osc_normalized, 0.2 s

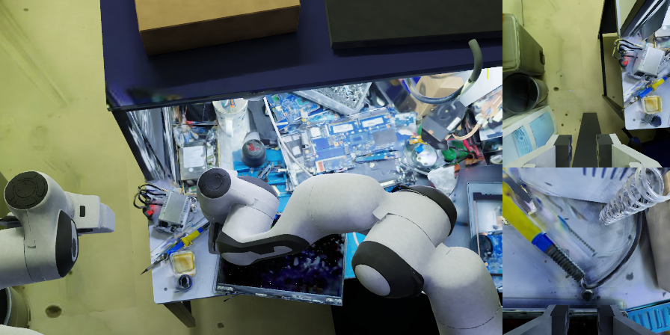R 413 88 29, -1 -2 -100, 98 -18 -1, 21. L 335 394 303, 0 3 -100, 0 -100 -3, 19. Camera 10 44 1548, 33 -2 -94, -7 -100 0

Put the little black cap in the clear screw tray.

[-0.002, -0.003, -0.014, 0.000, 0.000, 0.000, 0.41, 0.000, 0.000, 0.000, 0.000, 0.000, 0.000, 0.48]
